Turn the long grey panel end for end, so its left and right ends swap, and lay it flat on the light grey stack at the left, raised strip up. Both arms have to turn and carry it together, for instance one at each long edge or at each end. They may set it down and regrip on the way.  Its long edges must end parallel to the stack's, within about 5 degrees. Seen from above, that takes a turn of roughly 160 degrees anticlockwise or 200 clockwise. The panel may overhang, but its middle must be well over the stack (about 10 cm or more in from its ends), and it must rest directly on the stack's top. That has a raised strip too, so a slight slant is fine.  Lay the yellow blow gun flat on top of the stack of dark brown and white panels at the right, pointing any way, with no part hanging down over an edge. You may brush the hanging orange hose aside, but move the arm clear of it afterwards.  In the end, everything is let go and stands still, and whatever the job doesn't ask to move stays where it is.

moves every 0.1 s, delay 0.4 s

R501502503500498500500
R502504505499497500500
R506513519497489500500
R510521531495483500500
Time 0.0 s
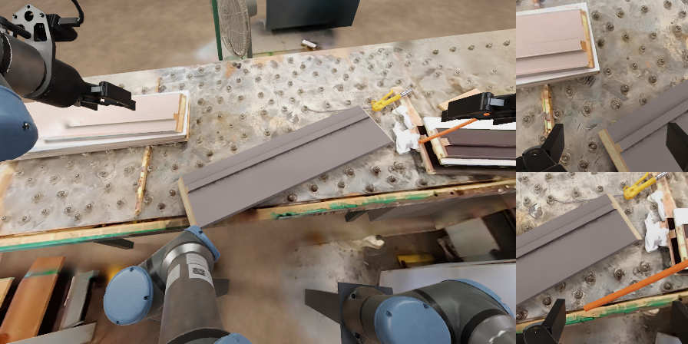C562 R599584323504586550599501489088 L417589343508588546600496492087

R516532548494474500500
R518537555493470499500
R520542561493466498494
R520541561492466497494
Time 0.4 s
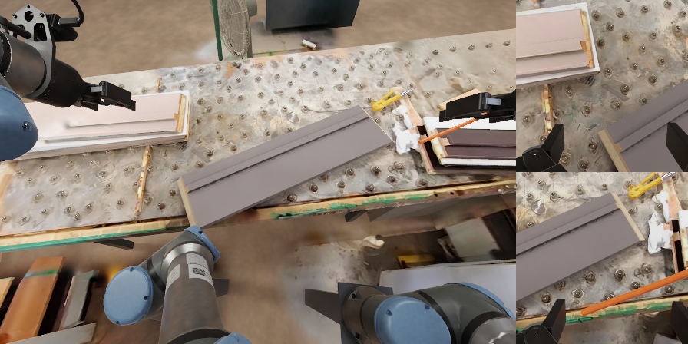C562 R601588328499588548600501501088 L417589343508588546600496492087

R521542561493466496492
R521542561493466495500
R522542561494465495500
R521542561494465495500
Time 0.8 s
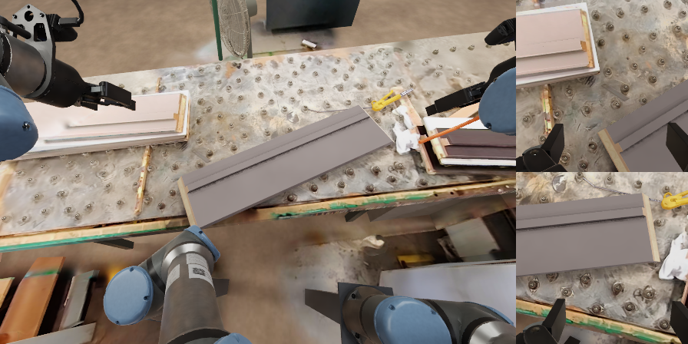C562 R608602349484592536592501539082 L417589343508588546600496492087

R522542561495466494500
R521543561495466493500
R522543561496466492493
R522543561497465492494
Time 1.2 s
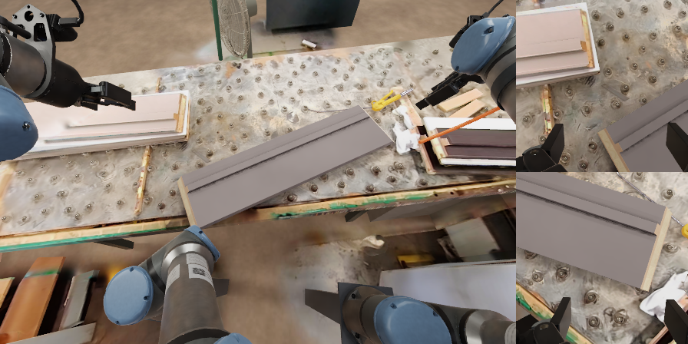C562 R616617371477595520567501575080 L417589343508588546600496492087

R522543561498466492492
R522542561499466492500
R521543561500466492500
R522543562501465492500
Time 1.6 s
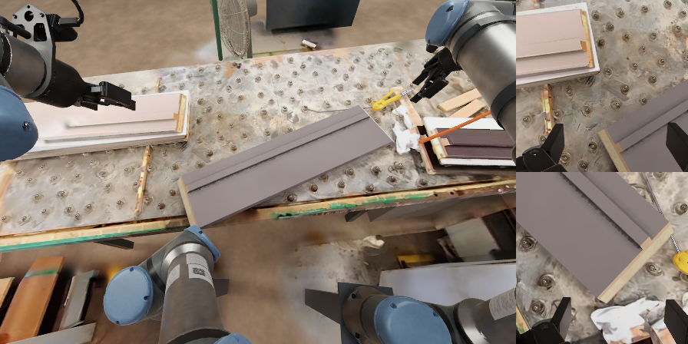C562 R624632393481598505530500596073 L417589343508588546600496492087

R521542560501467492500
R520540558502468492500
R515533545502474494495
R512527536502479496495
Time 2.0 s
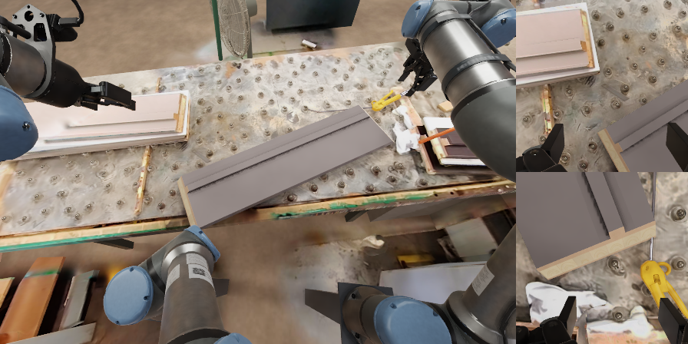C562 R632647415490600499487500599072 L417589343508588546600496492087

R507515520501489498495
R504509512500494499500
R501503503
R501503501
